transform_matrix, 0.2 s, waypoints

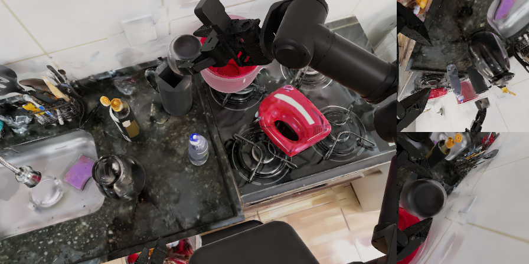R 616 -48 400, 53 52 -67, 69 -72 -2, 90. L 183 146 257, 74 -51 -43, 12 -53 84, 95. Camera 156 45 1170, 28 -8 -95, -28 -96 0
right matrix: 0.491 0.692 0.529 0.616 0.454 -0.721 0.523 -0.048 0.744 -0.017 -0.668 0.400; gripper: 0.090
left matrix: 0.657 0.118 0.745 0.183 0.676 -0.529 -0.513 0.146 0.333 0.840 -0.427 0.257; gripper: 0.095

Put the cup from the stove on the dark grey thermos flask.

right matrix: 0.437 0.753 0.492 0.599 0.502 -0.658 0.561 0.001 0.747 0.001 -0.665 0.397; gripper: 0.049
left matrix: 0.656 0.119 0.745 0.183 0.677 -0.529 -0.512 0.146 0.333 0.840 -0.428 0.257
